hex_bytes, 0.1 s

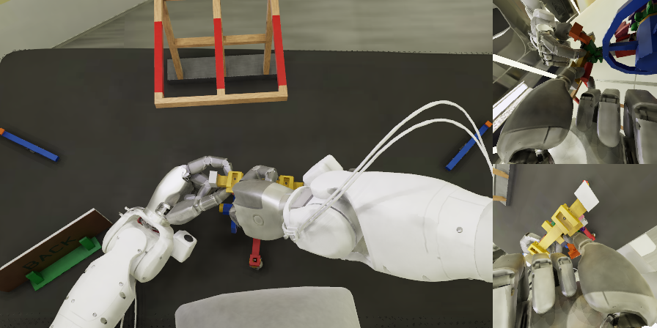R 23 804 212, -1 84 54, 99 6 -8, 10, tips -44 -82 192, -43 -99 194, -28 -73 100, -8 -77 94, 10 -85 84. L -29 810 242, 95 -31 0, 7 21 98, 14, tips -45 82 191, -45 104 189, -28 77 99, -7 79 94, 11 85 83. Camera 1015, 0 95 32, 100 0 0

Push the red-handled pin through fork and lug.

800800800800800800FFF80080080080080080080080080080080080080080080080B80480E800800800FFF800800800800800800800800800800800800800800800
